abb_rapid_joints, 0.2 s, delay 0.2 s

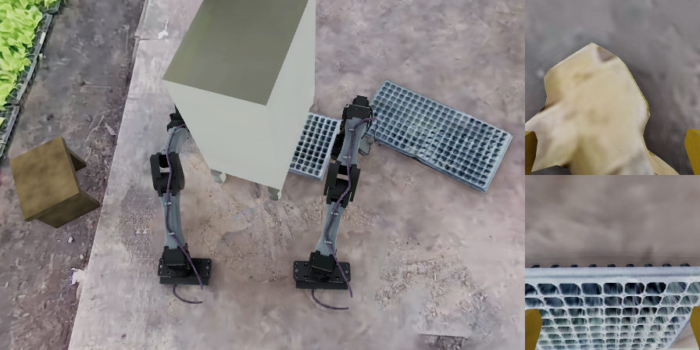R joints -14 135 129 -84 -14 93, 454 -320 112, 6 24 -97, -95 30 2, 93. L joints 3 147 118 -17 -8 -8, 650 310 31, 68 18 -71, 25 -97 0, 92. Camera -247 -204 1463, 39 12 -91, 5 -99 -11
T_ROB_R: MoveAbsJ [-13.8,135.5,129.3,-84.1,-14.1,93.5], vmax, fine, tool0;
T_ROB_R: g_MoveTo 93.0;
T_ROB_L: MoveAbsJ [3.0,147.3,118.4,-16.6,-8.1,-8.2], vmax, fine, tool0;
T_ROB_L: g_MoveTo 92.0;

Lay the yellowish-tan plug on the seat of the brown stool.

T_ROB_L: MoveAbsJ [2.9,149.3,119.8,-17.7,-8.4,-8.8], vmax, fine, tool0;
T_ROB_L: g_MoveTo 92.9;
